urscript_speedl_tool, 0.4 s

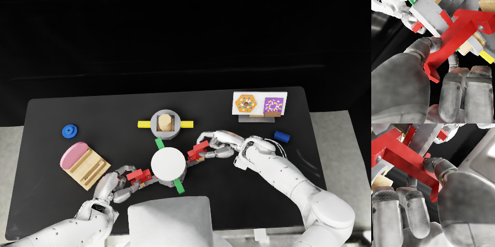R 34 1122 399, -89 33 -32, 26 -20 -94, 18, tips -53 -78 196, -49 -105 195, -30 -76 98, -10 -80 91, 9 -86 81. L -187 1122 298, 79 49 35, -46 11 88, 16, tips -43 84 190, -44 110 192, -25 80 97, -5 82 92, 13 87 82. Camera 1240, -1 91 41, 100 2 0

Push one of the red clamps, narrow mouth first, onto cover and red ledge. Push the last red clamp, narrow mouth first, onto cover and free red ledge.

speedl(in_tool([-0.003, 0.000, 0.006, 0.00, 0.00, -0.01]), a=5) # right
rq_move(255) # right
set_thumb([0.000, 0.000, 0.000]) # right
set_index([0.000, 0.000, 0.000]) # right
set_middle([0.000, 0.000, 0.000]) # right
set_ring([0.000, 0.000, 0.000]) # right
set_little([0.000, 0.000, 0.000]) # right
speedl(in_tool([-0.004, 0.000, 0.006, 0.00, 0.00, 0.00]), a=5) # left
rq_move(255) # left
set_thumb([0.000, 0.000, 0.000]) # left
set_index([0.000, 0.000, 0.000]) # left
set_middle([0.000, 0.000, 0.000]) # left
set_ring([0.000, 0.000, 0.000]) # left
set_little([0.000, 0.000, 0.000]) # left
